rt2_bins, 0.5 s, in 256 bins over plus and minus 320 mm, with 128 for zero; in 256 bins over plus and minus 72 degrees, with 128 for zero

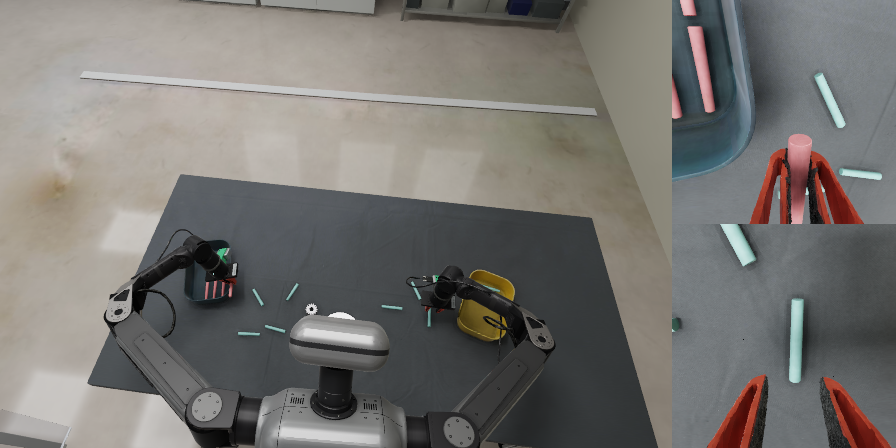R 442 -306 74, 1 0 -100, -6 -100 0, 30. L 453 382 114, 3 -26 -97, 14 -96 26, 9. Camera -107 -3 1363, 56 4 -83, 9 -100 2

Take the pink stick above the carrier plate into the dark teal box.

0 128 127 128 128 128 127 176 135 175 112 150 129 133 255
